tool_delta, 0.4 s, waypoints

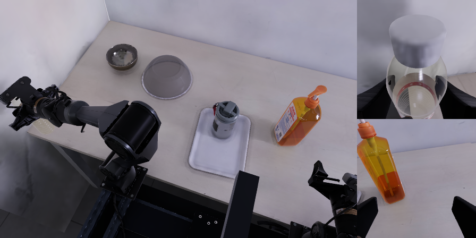R 438 680 241, 29 34 90, 93 13 -35, 100. L -456 629 435, -76 49 42, 48 1 88, 55. Camera 851, 0 85 52, 100 0 0

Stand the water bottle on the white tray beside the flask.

R500500500 L441598426458502524460
